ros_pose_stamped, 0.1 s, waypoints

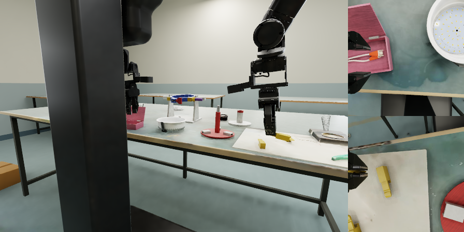R 158 -471 62, 1 -12 -99, 100 -9 2, 4. L 173 137 81, 0 -7 -100, -100 -4 0, 35. Camera -479 -451 212, 87 47 -18, 47 -88 0
right_pose: {position: {x: 0.1577, y: -0.4706, z: 0.0622}, orientation: {x: 0.738, y: 0.672, z: -0.038, w: 0.046}}
right_gripper: {position: 0.0039}
left_pose: {position: {x: 0.1727, y: 0.1371, z: 0.0806}, orientation: {x: 0.720, y: -0.693, z: 0.024, w: 0.023}}
left_gripper: {position: 0.0351}

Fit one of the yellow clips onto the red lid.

right_pose: {position: {x: 0.1653, y: -0.4182, z: 0.0880}, orientation: {x: 0.683, y: 0.730, z: 0.016, w: 0.015}}
right_gripper: {position: 0.0000}
left_pose: {position: {x: 0.1525, y: 0.1386, z: 0.1101}, orientation: {x: 0.682, y: -0.728, z: 0.053, w: 0.049}}
left_gripper: {position: 0.0361}
